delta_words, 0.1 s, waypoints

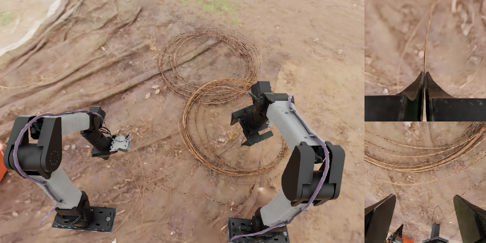R 247 720 423, -1 98 21, 39 19 -90, 87. L -303 850 369, 29 95 -12, 0 -12 -99, 2. Camera 1157, 2 84 55, 100 -3 0

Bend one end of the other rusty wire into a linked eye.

R right 0 tipaway 0 open 1 L left 35 down 34 away 14 tipnear 2 cw 4 tipleft 1 close 2
